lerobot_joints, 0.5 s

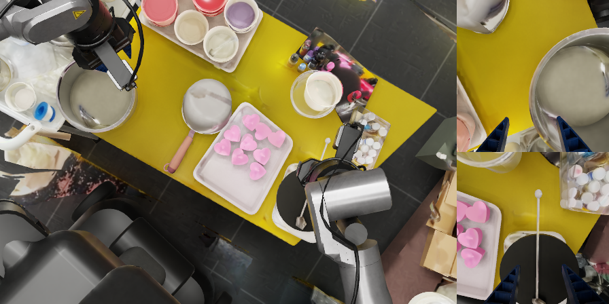R joints -93 -53 65 -86 91 -89 121, 450 -123 144, 12 6 -99, 43 -90 0, 43. L joints -86 98 -80 -96 -58 -80 -6, 334 342 142, -5 -27 -96, -99 17 0, 46. Camera 321 17 1287, 3 3 -100, 69 -73 0
{"right_j1.pos": -92.7, "right_j2.pos": -53.5, "right_j3.pos": 64.7, "right_j4.pos": -86.3, "right_j5.pos": 90.7, "right_j6.pos": -89.4, "right_j7.pos": 120.9, "right_grip.pos": 42, "left_j1.pos": -85.7, "left_j2.pos": 97.7, "left_j3.pos": -79.5, "left_j4.pos": -96.4, "left_j5.pos": -58.0, "left_j6.pos": -79.5, "left_j7.pos": -5.9, "left_grip.pos": 45}

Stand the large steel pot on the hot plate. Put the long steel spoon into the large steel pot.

{"right_j1.pos": -92.2, "right_j2.pos": -48.8, "right_j3.pos": 73.9, "right_j4.pos": -79.9, "right_j5.pos": 91.6, "right_j6.pos": -80.1, "right_j7.pos": 120.8, "right_grip.pos": 24, "left_j1.pos": -79.5, "left_j2.pos": 93.5, "left_j3.pos": -83.5, "left_j4.pos": -100.5, "left_j5.pos": -62.2, "left_j6.pos": -67.6, "left_j7.pos": -8.1, "left_grip.pos": 32}
